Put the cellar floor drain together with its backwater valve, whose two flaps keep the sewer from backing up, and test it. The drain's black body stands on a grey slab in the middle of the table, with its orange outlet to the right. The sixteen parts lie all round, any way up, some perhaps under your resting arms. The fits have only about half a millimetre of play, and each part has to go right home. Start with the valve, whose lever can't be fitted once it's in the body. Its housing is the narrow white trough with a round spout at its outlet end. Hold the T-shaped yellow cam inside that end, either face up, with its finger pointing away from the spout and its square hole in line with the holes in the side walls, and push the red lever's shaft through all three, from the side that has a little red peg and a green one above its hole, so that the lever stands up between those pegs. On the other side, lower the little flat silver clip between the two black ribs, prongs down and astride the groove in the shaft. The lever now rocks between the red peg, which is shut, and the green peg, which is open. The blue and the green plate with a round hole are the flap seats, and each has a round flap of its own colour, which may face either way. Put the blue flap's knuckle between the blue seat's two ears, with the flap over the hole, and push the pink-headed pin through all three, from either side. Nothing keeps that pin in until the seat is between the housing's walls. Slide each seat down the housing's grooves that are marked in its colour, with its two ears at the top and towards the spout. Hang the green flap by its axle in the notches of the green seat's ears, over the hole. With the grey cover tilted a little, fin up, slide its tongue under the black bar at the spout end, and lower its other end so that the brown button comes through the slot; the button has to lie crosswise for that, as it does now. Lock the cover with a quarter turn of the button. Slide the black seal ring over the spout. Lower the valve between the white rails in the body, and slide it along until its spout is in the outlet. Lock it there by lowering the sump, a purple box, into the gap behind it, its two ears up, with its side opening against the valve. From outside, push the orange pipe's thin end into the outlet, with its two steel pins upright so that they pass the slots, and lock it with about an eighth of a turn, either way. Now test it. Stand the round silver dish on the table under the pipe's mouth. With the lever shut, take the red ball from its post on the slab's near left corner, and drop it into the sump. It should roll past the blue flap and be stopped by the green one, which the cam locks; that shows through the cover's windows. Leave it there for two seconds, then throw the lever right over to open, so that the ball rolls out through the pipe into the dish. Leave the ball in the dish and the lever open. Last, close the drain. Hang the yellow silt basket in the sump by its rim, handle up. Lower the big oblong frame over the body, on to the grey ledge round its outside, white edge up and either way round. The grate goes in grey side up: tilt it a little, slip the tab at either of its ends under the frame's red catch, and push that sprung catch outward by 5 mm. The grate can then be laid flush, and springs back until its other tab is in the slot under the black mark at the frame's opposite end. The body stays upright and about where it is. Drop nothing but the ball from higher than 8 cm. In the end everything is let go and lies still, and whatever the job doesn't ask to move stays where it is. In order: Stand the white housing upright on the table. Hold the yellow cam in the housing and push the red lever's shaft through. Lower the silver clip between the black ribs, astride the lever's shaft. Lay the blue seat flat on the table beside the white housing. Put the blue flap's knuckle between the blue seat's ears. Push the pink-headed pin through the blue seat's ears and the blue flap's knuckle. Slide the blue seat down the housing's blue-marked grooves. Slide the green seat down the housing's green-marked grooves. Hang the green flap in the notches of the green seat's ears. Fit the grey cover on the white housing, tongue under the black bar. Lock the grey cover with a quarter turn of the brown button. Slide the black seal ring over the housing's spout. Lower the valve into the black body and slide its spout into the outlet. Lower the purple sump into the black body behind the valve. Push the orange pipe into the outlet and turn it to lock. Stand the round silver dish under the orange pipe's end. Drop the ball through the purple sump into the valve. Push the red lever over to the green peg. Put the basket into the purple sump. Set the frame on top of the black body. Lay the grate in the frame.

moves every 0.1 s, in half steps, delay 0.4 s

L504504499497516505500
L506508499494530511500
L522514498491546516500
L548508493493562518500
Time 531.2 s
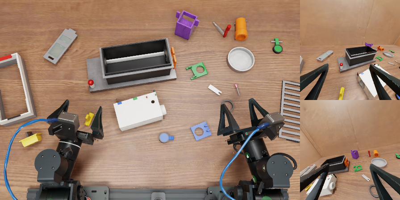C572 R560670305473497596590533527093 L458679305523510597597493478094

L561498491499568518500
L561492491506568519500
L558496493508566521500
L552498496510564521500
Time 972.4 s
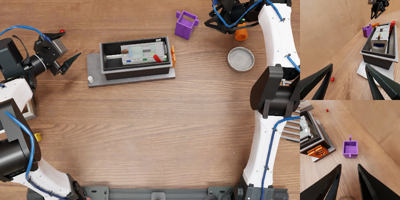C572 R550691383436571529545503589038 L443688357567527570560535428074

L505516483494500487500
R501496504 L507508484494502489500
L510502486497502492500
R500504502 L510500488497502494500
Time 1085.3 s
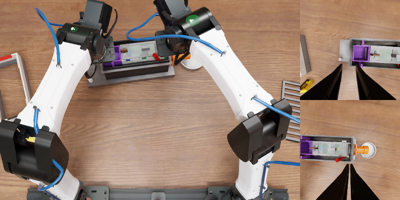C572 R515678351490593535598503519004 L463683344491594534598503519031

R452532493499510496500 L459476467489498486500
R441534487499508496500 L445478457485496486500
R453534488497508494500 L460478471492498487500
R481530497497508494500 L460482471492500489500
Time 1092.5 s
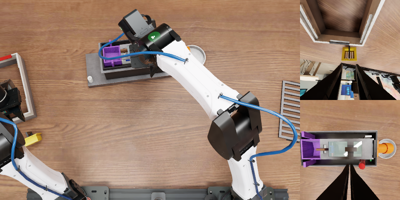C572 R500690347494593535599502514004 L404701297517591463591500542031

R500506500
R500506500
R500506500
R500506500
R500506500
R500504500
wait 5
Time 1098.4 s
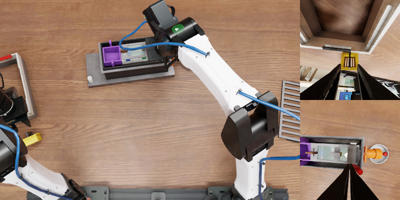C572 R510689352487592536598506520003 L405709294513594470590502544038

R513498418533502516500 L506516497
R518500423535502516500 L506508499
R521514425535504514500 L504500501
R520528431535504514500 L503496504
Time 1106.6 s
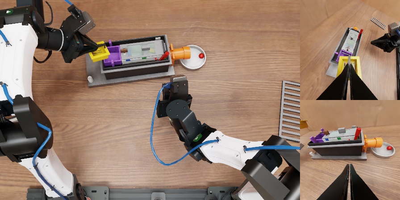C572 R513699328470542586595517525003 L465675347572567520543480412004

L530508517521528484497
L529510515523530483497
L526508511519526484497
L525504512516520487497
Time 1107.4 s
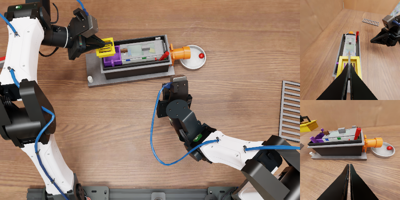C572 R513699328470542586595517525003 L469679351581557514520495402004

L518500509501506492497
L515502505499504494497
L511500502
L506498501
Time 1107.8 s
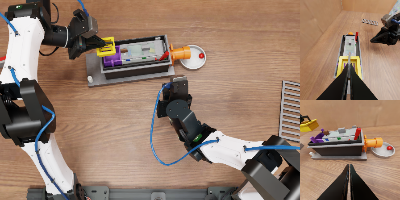C572 R513699328470542586595517525003 L469678351582555514517499401004

hold
hold
hold
hold
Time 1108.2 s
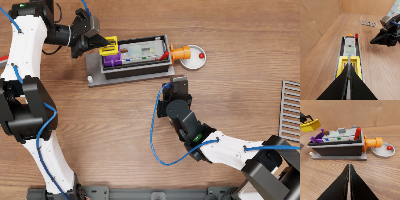C572 R513699328470542586595517525003 L471679352584553512515499401004

L500510500
L502516500
L502522500
L504528497
L503532493496500501497
L502536491
L502534491
L502534491
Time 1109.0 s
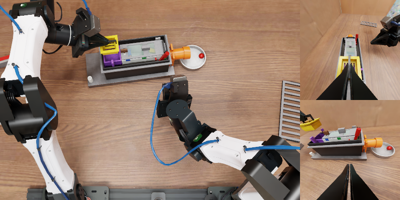C572 R513699328470542586595517525003 L472678353584552512514500401004

L502528491
L501522492
L501520492
L501520492
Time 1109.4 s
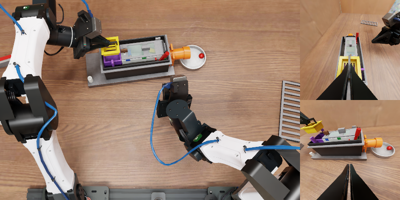C572 R513699328470542586595517525003 L472681353584552513514501401004

L501520492
L499520492
L499512494
L500508498
L500504498
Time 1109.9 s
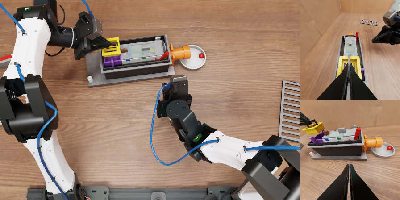C572 R513699328470542586595517525003 L473683353584552512514501401004

L498504498
hold
hold
hold
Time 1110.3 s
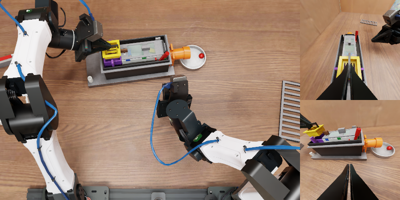C572 R513699328470542586595517525003 L473684352584552511514499401004

L496504501
L494510501
L492514501502498502497
L492512501
L492506499
L492496501
L494496503
L494496503
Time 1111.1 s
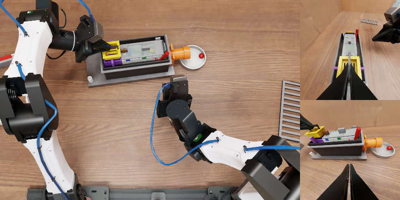C572 R513699328470542586595517525003 L473686352584553512514499401004

L494496503
L496496503
L496496501
L496496501
L498496500
L498496502
L498496500
L498496500
L498496500
L498496500
L498496500
L498496500
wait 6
L502502500
L504506499502502500497
L504506497
L503506495
L503506495
L503506495
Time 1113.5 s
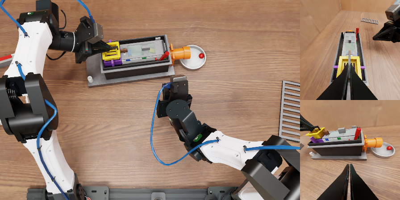C572 R513699328470542586595517525003 L472687352584553512515500401004

L503506495
L504504497
L504504499
L504502499
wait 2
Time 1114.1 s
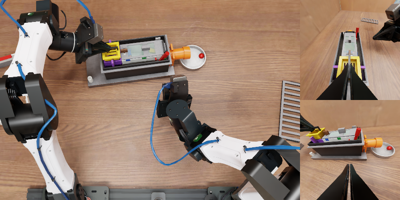C572 R513699328470542586595517525003 L472687352584553512514500401004

L502506500
L500510500
L500508500
L500506500
L500504500
L500504500
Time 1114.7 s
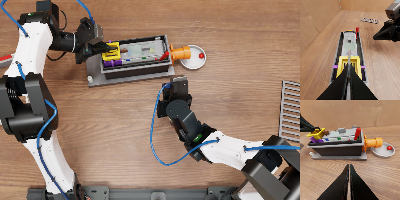C572 R513699328470542586595517525003 L472688352584553512514500401004

L502504500
L502504500
L500504500
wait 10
L502508502
L502514502
L500518502
L500520500
L500520500
L502518500
L502512500
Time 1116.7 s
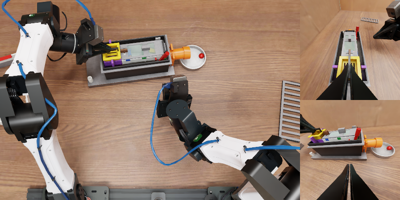C572 R513699328470542586595517525003 L472689352584553512514500401004

L500508500
L500504500
L500504500
hold
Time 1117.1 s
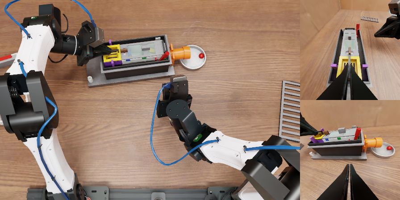C572 R513699328470542586595517525003 L472692352584553512514500401004

hold
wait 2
L500502500498498500522
L500502500498500500522
L500500498498500500515
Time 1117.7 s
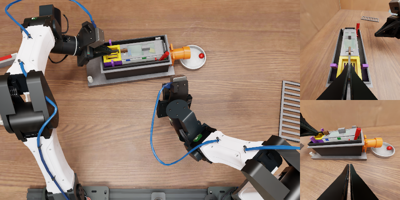C572 R513699328470542586595517525003 L472692352584553512514500401004

L500500500
hold
hold
hold
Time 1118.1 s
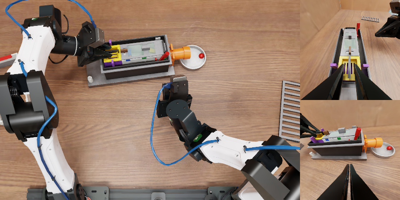C572 R513699328470542586595517525003 L472693352584552512514500401025

hold
hold
hold
L498496502
hold
L498496502
L499496504
L498498502
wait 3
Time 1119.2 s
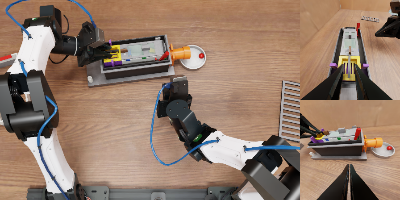C572 R513699328470542586595517525003 L472693352584552512514500401025

L493492505502498502500
L486484511506498501500
L480474512506498501500
L474470511506498501500
L465464508506496501500
L463460507506498501500
L474468482496492501500
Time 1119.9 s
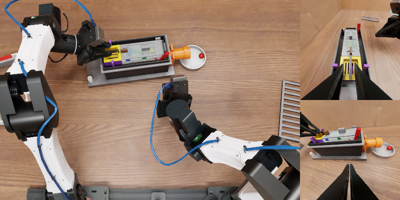C572 R513699328470542586595517525003 L472691353584553513514501401025

L485478464490486500500
L481488461484470503500
L471484475485458509500
L455480478484450511500
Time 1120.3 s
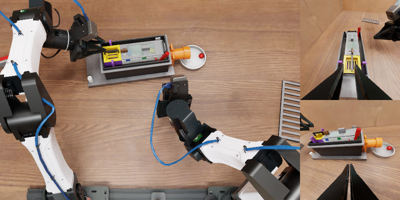C572 R513699328470542586595517525003 L468686353584553514516500401025

L446486473477446510500
L437496467473442509500
L431502466473442509500
L424502461476442511500
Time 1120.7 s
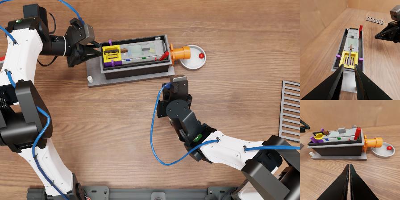C572 R513699328470542586595517525003 L465686350580556522529496404025

L417504458477442510500
L413504457480444512500
L410506455482446511500
L437504467489460508500
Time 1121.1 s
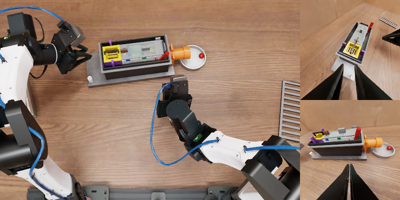C572 R513699328470542586595517525003 L455686347569563536554489417025

L439504465489462508500
L434506461488460510500
L441504464490464510500
L436504463490462510500
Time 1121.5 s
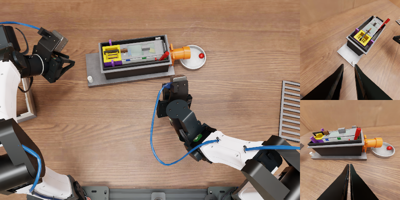C572 R513699328470542586595517525003 L442687341554571546575484436025

L429508458490460510500
L443508464492466510500
L438508463490464510500
L434510459488460512500
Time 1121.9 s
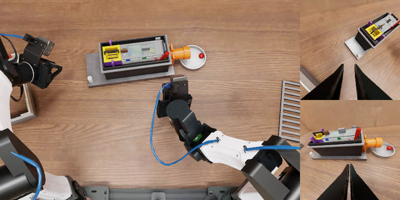C572 R513699328470542586595517525003 L434688337543575549585483450025

L422514453486452513500
L424516453486450513500
L447510465490462512500
L453512468490462510500
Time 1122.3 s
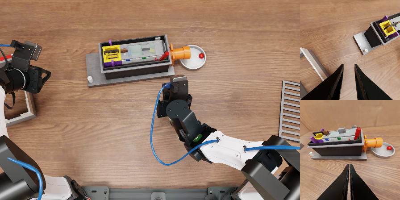C572 R513699328470542586595517525003 L423690332531580551594484469025

L458512469490462512500
L460510469490464510500
L462510470490464510500
L467510474492464510500
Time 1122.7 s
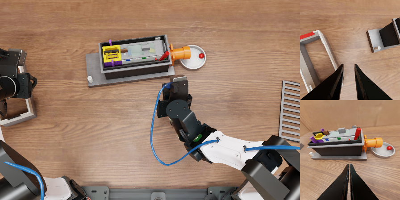C572 R513699328470542586595517525003 L413693328516585550599487490025

L471510475492466510500
L475508474494470509500
L478508480494470511500
L482510481492468512500
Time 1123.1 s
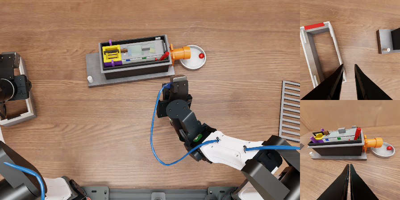C572 R513699328470542586595517525003 L408695325506589546599490506025

L484510481492466512500
L491508483494470509500
L493504485495480507500
L496500489499488506500
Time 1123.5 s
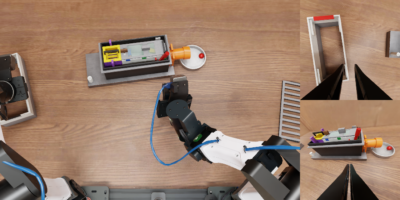C572 R513699328470542586595517525003 L404697323497591542598494521025

L498500490499492506500
L501500492501496506500
L501500492501496506500
L503496493
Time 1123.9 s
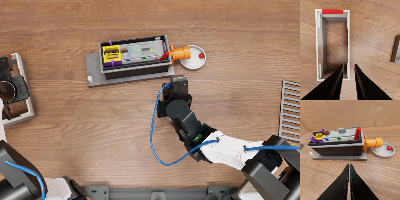C572 R513699328470542586595517525003 L402699322490592538595497532025

L502492498
L500496500
hold
hold
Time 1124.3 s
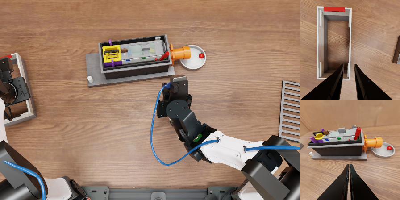C572 R513699328470542586595517525003 L402699321488592537594499534025

hold
hold
hold
L499516504500502500512
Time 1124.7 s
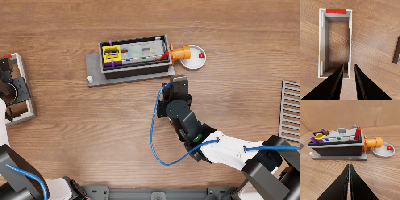C572 R513699328470542586595517525003 L402698321486592537594500535025

L498534511500502500512
L498550513500502498505
L502562510495502497500
L505554503493502493500
L505546503493502495500
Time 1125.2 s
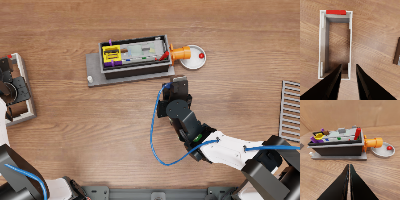C572 R513699328470542586595517525003 L402699322485591539594500535034

L501540508495502497500
L503538506495502495500
L504540501493502495500
L503536504495500495500
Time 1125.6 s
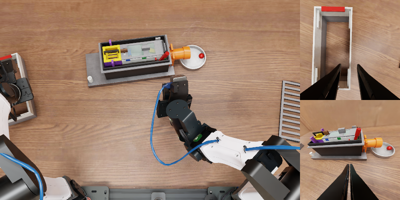C572 R513699328470542586595517525003 L401705324485590540594501535037

L503534504495500495500
L504536501495500495500
L505536503495502497500
L505536503493502495500
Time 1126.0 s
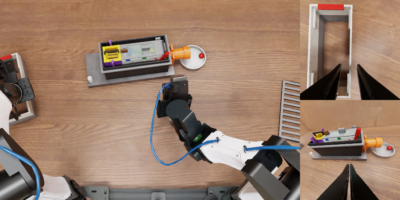C572 R513699328470542586595517525003 L401708325485590540594501534037

L504532499493500495500
L502524500495500497500
L502516500
L504518497
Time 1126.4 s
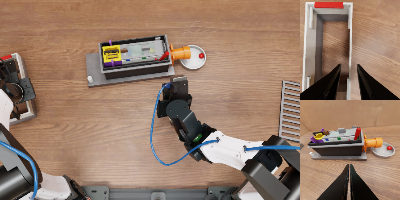C572 R513699328470542586595517525003 L400711326485590540594501534037

L503518495495500497500
L502516498
L502516498
L502510500
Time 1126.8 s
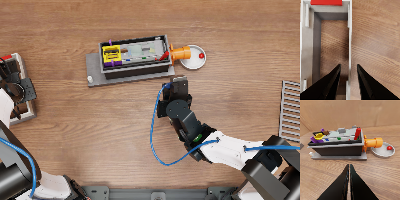C572 R513699328470542586595517525003 L400712327485590540594500534037

L502504500
hold
L500500500500500500463
L500500500500500500463
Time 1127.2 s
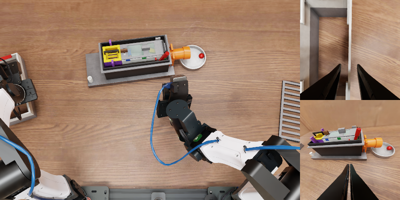C572 R513699328470542586595517525003 L401714326486591539594500534037

L500500500500500500489
hold
hold
hold
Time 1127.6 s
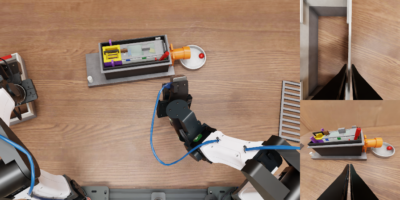C572 R513699328470542586595517525003 L401714326486591538594500534008

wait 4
L492464512505500503497
L482430524511500506497
L494400521509518506497
L503378518509534506497
L521364527514550508497
L535358538518558509497
L554366541520560509497
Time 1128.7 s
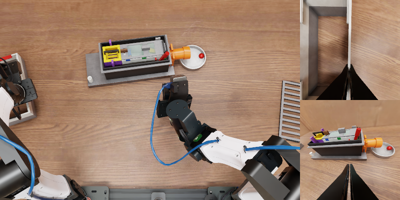C572 R513699328470542586595517525003 L401713326487592537594500534004

L573374542520564507497
L581386540521560504497
L578394538521554504497
L569406534521544504497
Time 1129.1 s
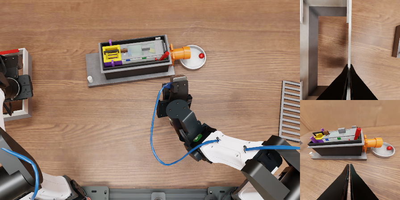C572 R513699328470542586595517525003 L407701325498594533599498514004

L571412532521542504497
L574414529521542502497
L578416528519540503497
L581416530520540500497
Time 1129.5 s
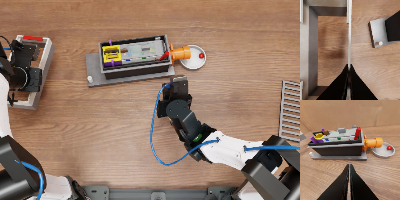C572 R513699328470542586595517525003 L418692328508594532599496489004

L583420530520540500497
L585426529518540499497
L587434529518540497497
L589440528516540497497
